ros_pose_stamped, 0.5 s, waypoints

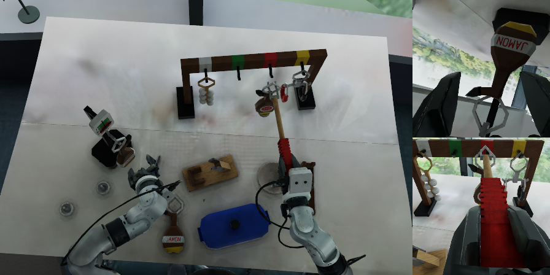R 378 -162 247, 98 16 -15, 16 -99 1, 22. L 373 217 144, 73 37 -58, -61 73 -31, 55. Camera 73 27 1132, 37 1 -93, 6 -100 1
right_pose: {position: {x: 0.3779, y: -0.1617, z: 0.2471}, orientation: {x: -0.757, y: -0.063, z: -0.648, w: 0.050}}
right_gripper: {position: 0.0220}
left_pose: {position: {x: 0.3730, y: 0.2172, z: 0.1437}, orientation: {x: -0.367, y: 0.808, z: 0.020, w: 0.460}}
left_gripper: {position: 0.0553}

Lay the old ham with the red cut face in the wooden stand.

right_pose: {position: {x: 0.3432, y: -0.1224, z: 0.2279}, orientation: {x: -0.740, y: -0.177, z: -0.633, w: 0.144}}
right_gripper: {position: 0.0000}
left_pose: {position: {x: 0.3834, y: 0.1881, z: 0.1352}, orientation: {x: -0.540, y: 0.766, z: -0.183, w: 0.295}}
left_gripper: {position: 0.0544}
